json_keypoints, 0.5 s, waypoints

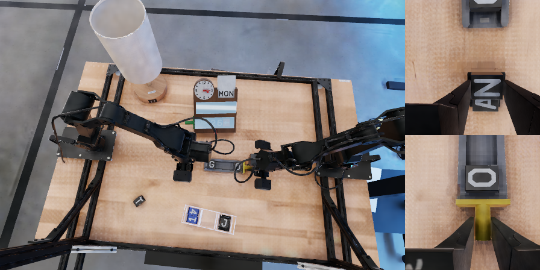R -44 -146 17, 0 50 -86, 100 -1 0, 14. L -43 93 41, -1 -14 -99, -100 2 0, 31. Camera -241 29 905, 34 2 -94, 7 -100 0
{"right": {"points": [-44.7, -206.2, 120.3, -61.1, -145.7, 16.5, -27.2, -146.0, 16.6]}, "left": {"points": [-42.2, 110.3, 159.9, -68.3, 94.0, 41.2, -17.3, 92.8, 41.1]}}

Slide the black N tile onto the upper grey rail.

{"right": {"points": [-44.7, -206.2, 120.3, -54.1, -145.7, 16.6, -34.1, -145.8, 16.6]}, "left": {"points": [-43.7, 72.6, 147.4, -53.8, 54.4, 28.7, -33.3, 54.1, 28.8]}}
